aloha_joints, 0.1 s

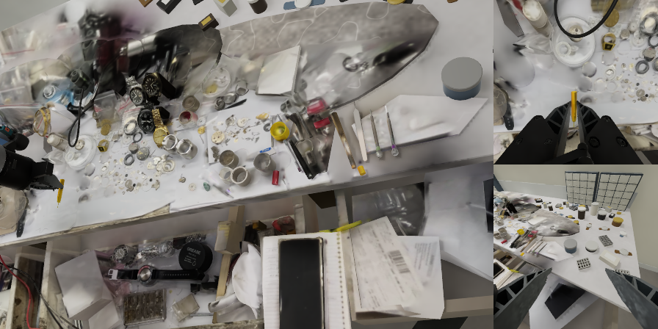R joints -14 23 -21 -111 69 1 18, 343 -408 164, 74 29 -61, 37 -93 0, 82. L joints 0 -47 61 -39 -105 48 -32, 465 482 50, 3 -1 -100, -7 -100 1, 8. Camera 90 -226 706, 42 35 -84, -5 -91 -41
[-0.006, -0.825, 1.058, -0.684, -1.829, 0.833, -0.566, 0.10, -0.252, 0.399, -0.370, -1.939, 1.209, 0.021, 0.314, 0.99]

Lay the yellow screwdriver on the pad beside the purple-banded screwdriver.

[-0.005, -0.825, 1.061, -0.679, -1.828, 0.835, -0.571, 0.00, -0.252, 0.399, -0.370, -1.939, 1.209, 0.021, 0.314, 0.99]
